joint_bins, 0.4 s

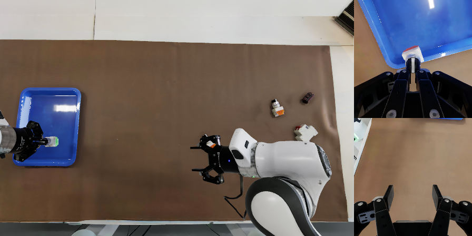R joints 42 -16 -16 -137 50 130 -98, 411 -68 228, -4 70 -71, 100 6 0, 66. L joints 8 -14 -4 -133 -2 119 -65, 464 461 172, -1 -1 -100, 96 -29 -1, 9. Camera 454 2 875, 14 -2 -99, 0 -100 2

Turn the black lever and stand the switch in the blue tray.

128 128 128 128 128 128 128 190 132 140 133 124 129 144 136 1
